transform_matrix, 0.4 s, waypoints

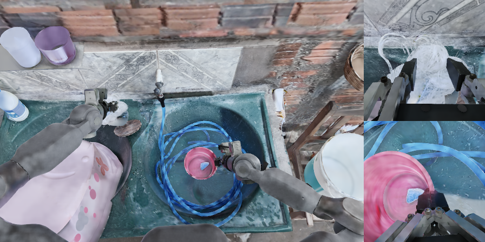R 475 -148 -102, 41 29 -86, 24 -95 -20, 4. L 667 296 122, 67 -3 -74, -4 -100 0, 43. Camera 56 -2 1124, 45 0 -89, -3 -100 -2
right matrix: 0.879 0.244 0.410 0.475 0.128 -0.948 0.290 -0.148 0.460 -0.202 -0.865 -0.102; gripper: 0.004
left matrix: 0.744 -0.041 0.667 0.667 -0.031 -0.999 -0.027 0.296 0.668 -0.001 -0.745 0.122; gripper: 0.043

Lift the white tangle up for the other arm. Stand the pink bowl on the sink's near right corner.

right matrix: 0.874 0.250 0.417 0.475 0.131 -0.947 0.295 -0.146 0.468 -0.203 -0.860 -0.083; gripper: 0.000
left matrix: 0.744 -0.043 0.667 0.664 -0.035 -0.999 -0.025 0.296 0.667 -0.005 -0.745 0.121; gripper: 0.000
